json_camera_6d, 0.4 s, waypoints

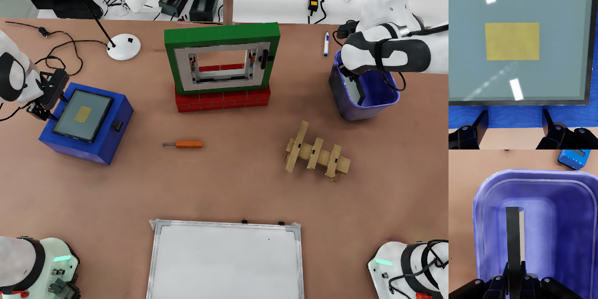R 451 -252 969, 19 33 92, 97 -22 -12, 15. L -553 -135 932, -1 38 93, -26 89 -37, 70. Camera 927, 1 -38 -93
{"right": {"position": [0.451, -0.252, 0.969], "rotation": [-0.160, -0.919, 0.361, 0.968, -0.218, -0.125], "gripper": 0.015}, "left": {"position": [-0.553, -0.135, 0.932], "rotation": [0.966, 0.244, -0.092, -0.260, 0.894, -0.366], "gripper": 0.070}}

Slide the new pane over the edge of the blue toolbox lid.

{"right": {"position": [0.451, -0.252, 0.969], "rotation": [-0.160, -0.919, 0.360, 0.968, -0.218, -0.125], "gripper": 0.000}, "left": {"position": [-0.529, -0.131, 0.926], "rotation": [0.965, 0.245, -0.092, -0.261, 0.893, -0.366], "gripper": 0.070}}
